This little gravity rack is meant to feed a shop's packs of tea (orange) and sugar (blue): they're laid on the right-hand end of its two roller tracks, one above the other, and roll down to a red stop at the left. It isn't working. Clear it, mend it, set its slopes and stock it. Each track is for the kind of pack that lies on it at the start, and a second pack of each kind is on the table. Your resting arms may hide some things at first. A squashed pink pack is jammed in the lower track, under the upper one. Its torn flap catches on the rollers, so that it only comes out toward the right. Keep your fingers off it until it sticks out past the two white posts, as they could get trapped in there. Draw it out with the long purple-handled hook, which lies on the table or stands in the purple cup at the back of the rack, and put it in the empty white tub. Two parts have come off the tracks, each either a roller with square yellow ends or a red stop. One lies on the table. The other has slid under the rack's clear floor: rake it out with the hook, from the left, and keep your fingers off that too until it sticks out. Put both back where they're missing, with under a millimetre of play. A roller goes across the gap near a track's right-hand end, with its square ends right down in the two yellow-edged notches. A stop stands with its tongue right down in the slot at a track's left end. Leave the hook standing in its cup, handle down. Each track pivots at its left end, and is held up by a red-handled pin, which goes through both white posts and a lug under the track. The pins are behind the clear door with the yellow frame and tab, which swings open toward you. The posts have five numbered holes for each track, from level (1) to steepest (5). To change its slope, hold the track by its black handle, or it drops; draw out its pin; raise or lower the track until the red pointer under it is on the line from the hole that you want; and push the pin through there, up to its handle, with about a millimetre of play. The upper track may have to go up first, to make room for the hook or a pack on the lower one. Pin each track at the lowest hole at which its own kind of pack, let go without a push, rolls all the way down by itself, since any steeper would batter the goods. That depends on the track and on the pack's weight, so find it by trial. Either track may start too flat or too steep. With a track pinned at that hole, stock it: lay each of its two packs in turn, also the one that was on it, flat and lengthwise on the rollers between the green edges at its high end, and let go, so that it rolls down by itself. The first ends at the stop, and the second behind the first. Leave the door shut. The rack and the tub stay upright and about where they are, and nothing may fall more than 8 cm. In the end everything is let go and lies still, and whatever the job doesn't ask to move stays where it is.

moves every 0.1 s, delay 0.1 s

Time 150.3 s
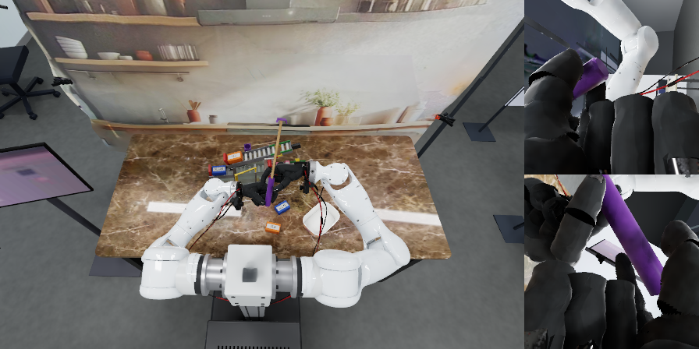C558 R512719376433482428574472438041e606730320 L511731368537442428593528526018e416753324

hold
R507502508
R512503514
R512503515
R506501509
R505501507
